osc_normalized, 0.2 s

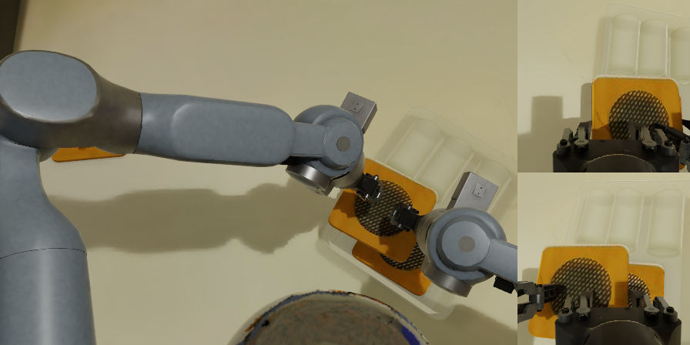R 400 -196 101, 42 3 -91, -36 -91 -20, 51. L 446 -108 106, 16 -27 -95, -46 -87 18, 53. Camera 21 34 1128, 40 3 -91, 6 -100 0

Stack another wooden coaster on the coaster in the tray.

[-0.106, -0.174, -0.036, -0.026, 0.015, -0.070, 0.02, -0.088, -0.186, -0.027, 0.002, 0.000, -0.065, 0.02]
